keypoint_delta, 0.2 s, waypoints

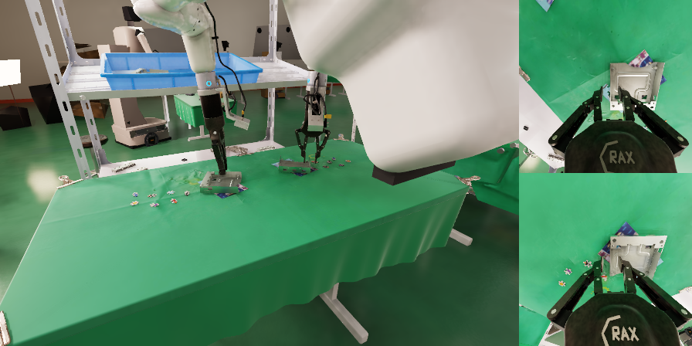R 186 346 908, -1 100 -3, -99 0 13, 35. L -120 347 820, 12 99 1, -3 1 -100, 36. Camera 381, 0 40 92, 100 0 0

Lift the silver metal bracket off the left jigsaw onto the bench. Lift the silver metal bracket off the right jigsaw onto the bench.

R500514500495501501504501500 L501517500501499504501499495
